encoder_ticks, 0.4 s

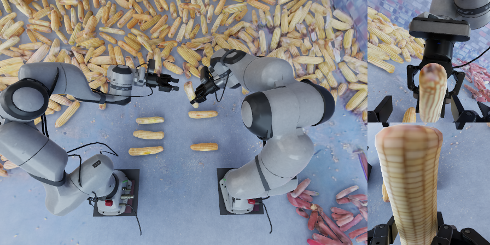R joints 7 17 1 -130 57 118 -109, 446 -100 215, -23 72 -66, 90 -10 -43, 49. L joints 44 44 -61 -125 -62 135 107, 498 -22 287, -9 -97 -22, -86 -4 50, 78. Camera -9 -48 1165, 32 0 -95, -1 -100 0
2124,2241,2058,570,2697,3394,812,49,2550,2553,1351,625,1345,3578,3271,78

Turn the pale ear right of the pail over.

2219,2157,2054,448,2488,3598,977,8,2586,2544,1397,621,1410,3508,3270,78
